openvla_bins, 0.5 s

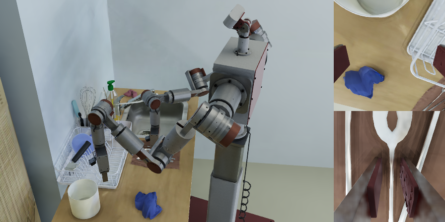R -61 208 2071, 0 83 56, 4 -56 83, 17. L -281 271 1687, 1 82 58, -30 -55 78, 84. Camera 1355, 0 -83 -56

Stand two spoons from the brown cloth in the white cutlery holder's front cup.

128 119 124 128 129 127 0 128 128 128 128 128 128 255
